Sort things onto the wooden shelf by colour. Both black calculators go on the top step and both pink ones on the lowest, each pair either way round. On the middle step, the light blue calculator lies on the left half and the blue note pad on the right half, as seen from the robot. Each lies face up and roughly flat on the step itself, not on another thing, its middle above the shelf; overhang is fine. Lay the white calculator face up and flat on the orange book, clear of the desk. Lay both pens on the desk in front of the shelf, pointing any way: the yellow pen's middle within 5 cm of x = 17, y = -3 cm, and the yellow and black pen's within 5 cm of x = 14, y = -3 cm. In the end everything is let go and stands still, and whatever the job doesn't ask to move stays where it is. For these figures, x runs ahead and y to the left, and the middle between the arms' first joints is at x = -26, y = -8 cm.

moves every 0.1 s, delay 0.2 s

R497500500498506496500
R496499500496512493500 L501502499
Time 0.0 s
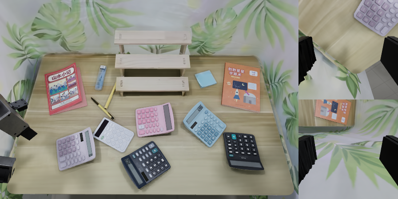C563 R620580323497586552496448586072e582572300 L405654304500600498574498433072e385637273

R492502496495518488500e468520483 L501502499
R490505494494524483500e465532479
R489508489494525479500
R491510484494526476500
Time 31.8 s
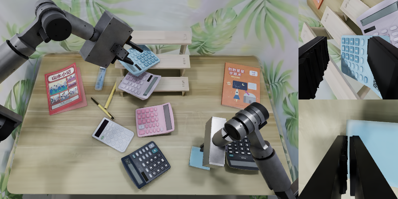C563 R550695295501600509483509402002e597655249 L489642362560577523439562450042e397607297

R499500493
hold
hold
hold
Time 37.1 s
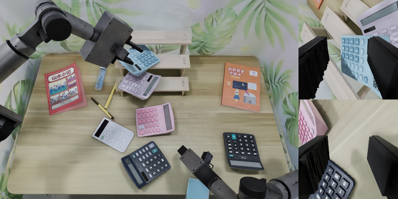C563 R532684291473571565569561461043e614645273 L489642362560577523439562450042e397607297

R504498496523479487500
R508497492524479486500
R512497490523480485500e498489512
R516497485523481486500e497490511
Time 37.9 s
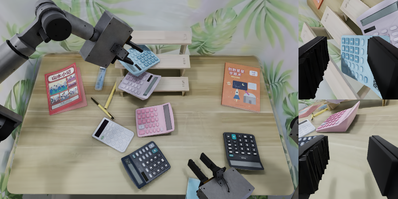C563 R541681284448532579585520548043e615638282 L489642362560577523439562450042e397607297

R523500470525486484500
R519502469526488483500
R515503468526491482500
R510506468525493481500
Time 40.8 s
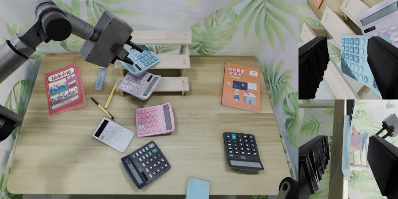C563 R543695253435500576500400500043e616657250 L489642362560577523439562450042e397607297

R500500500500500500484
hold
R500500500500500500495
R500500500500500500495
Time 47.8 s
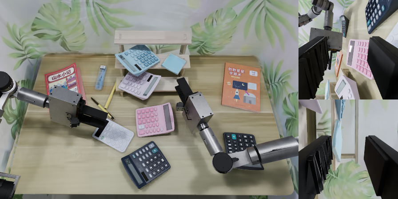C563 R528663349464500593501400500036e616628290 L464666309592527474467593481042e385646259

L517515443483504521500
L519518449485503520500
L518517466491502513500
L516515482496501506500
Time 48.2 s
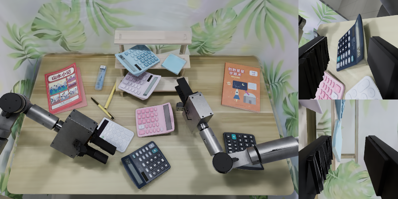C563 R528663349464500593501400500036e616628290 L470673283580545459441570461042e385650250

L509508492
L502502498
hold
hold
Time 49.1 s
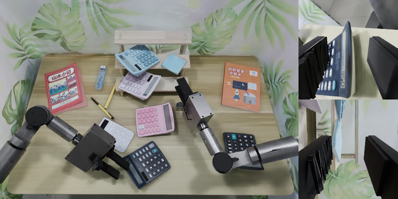C563 R528663349464500593501400500036e616628290 L480682275575548455434562457042e391653247

L512511498
L506506499500500500460
L501501499500500500460
L500500500500500500480
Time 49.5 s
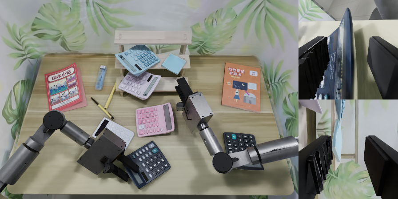C563 R528663349464500593501400500036e616628290 L487689274575548455434562457031e395655247

L500500500500501500480
L500500500500501500480
hold
hold
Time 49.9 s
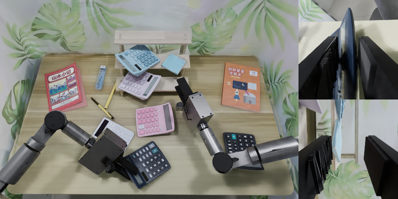C563 R528663349464500593501400500036e616628290 L487689274575548454434562457020e396655247

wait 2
L500490500
L500480500500500501490
L500469501
L500461502
L500456511501496500490
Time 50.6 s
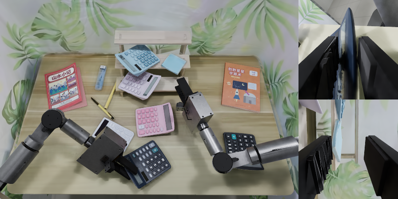C563 R528663349464500593501400500036e616628290 L487683274574549454433561457020e395654249

L500453521501492500490
L499448529501490499490
L499444535501488499490
L500444537501487500490
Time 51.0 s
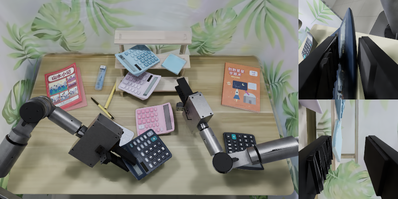C563 R528663349464500593501400500036e616628290 L487664279577549460437561452020e394651255

L500444538501487500490e506486530
L501445540501485499490e507485529
L503446542501482499490
L503449544501477500490
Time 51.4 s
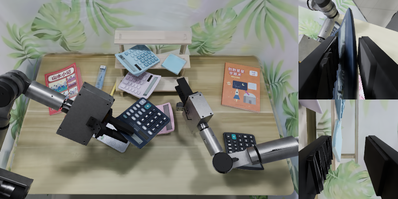C563 R528663349464500593501400500036e616628290 L487640296584549477448560440020e394645266

L505451547501474500490
L507458548501471500490
L509462550502468500490
L511469549502468500490
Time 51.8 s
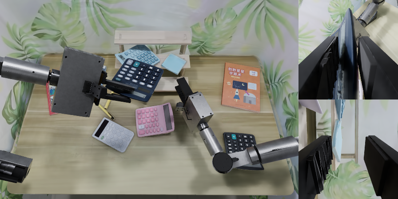C563 R528663349464500593501400500036e616628290 L488618316587549510475560424020e396638277

L512474547501468501490
L512479546501468501490
L512481548502468500490e547481519
L511487549501468500490e551481515
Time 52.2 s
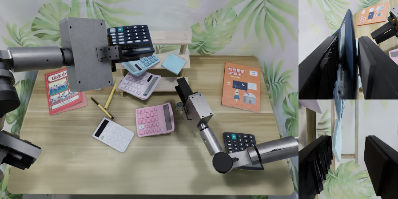C563 R528663349464500593501400500036e616628290 L491605339569549552516561422020e406629287

L511489550501467500490
L510495551501467501490
L509501551500468501490
L507511547500471500490
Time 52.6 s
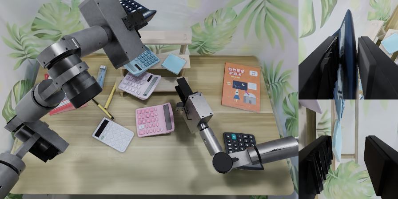C563 R528663349464500593501400500036e616628290 L495601362534549581553561441019e426620294

L506519542501473501490
L505535533500478501490
L505548525500482501490
L504548518500486501490
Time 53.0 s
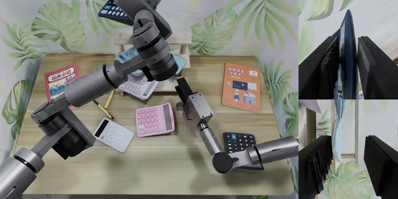C563 R528663349464500593501400500036e616628290 L497608382496549587574561469019e445611294

L503544514500489501490e522491491
L502533510500493501490e515491495
L499521507500496501490
L500510503
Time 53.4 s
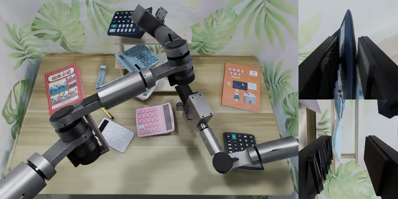C563 R528663349464500593501400500036e616628290 L498629390478549584578560485019e456609290

L500502500
hold
hold
hold
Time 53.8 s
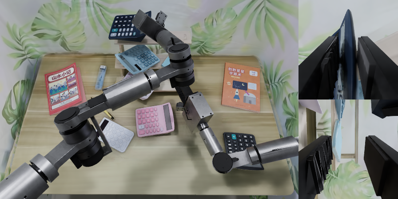C563 R528663349464500593501400500036e616628290 L498633392476549584579560487019e458608289

L501510501
L502520503501501501490
L501524503
L500526503
L500520503
L499514502
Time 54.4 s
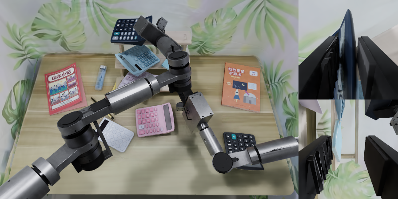C563 R528663349464500593501400500036e616628290 L499641393476548584578561487019e459610287

L500507501500500500523e500497501
L500501500500500500523e499495502
L500498501500500500510
hold
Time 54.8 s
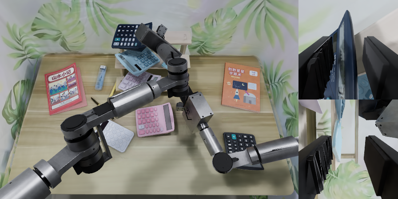C563 R528663349464500593501400500036e616628290 L499646393477549584577562486036e461611286

hold
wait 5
R500504496498498494500 L505492494
R499508492497496489500 L510484488
R499510485496493482500 L517474482
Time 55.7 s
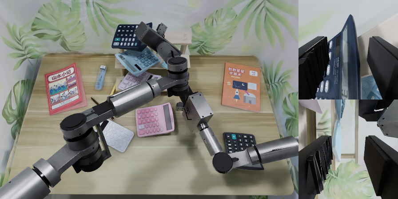C563 R528663349464501593499400501036e616627291 L499645393476548584578562487042e461610286

R499512478494490475500 L522467477
R501511475493487474500 L521463482496505497500
R501509472494485473500 L517461489491510494500
R504507470495484473505 L509455497491514489500e466476528
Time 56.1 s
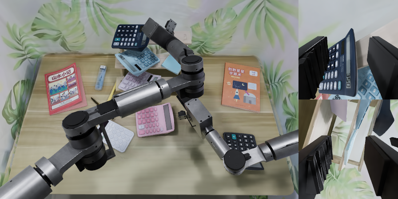C563 R528669341455521587467406506035e620619296 L507633385478550584578561484042e461606287

R506505469494483474505 L502451501492516486500e456477531
R506505475495484478500 L494460504496512490500
R503504481497486483500 L492473503499508492500
R497509491498491490500 L495488501500504496500
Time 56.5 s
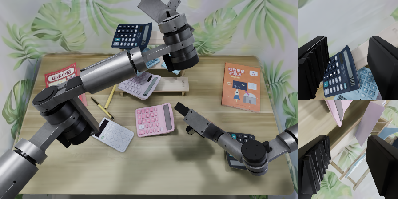C563 R530673327449548571431427500040e622603303 L510614383503561579580546461042e449598296

R490514500499495495500 L497498501
R494509501500498497500
R499502500
hold
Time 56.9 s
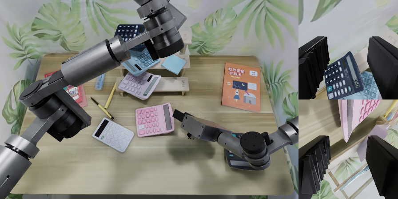C563 R528677324448557564422438492040e620596304 L509609384511561579580541457042e444597299

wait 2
R493508504
R486516508
R484520509500500501500
R483522509
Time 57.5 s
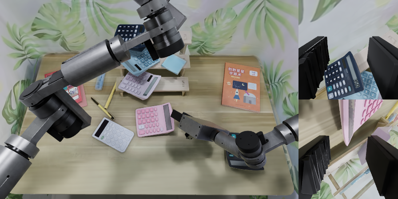C563 R526680325449558564421439492040e618598304 L509609384511561579580541457042e444597299

R487517506
R491512504
R496506502500500500460
R499501500499500500460
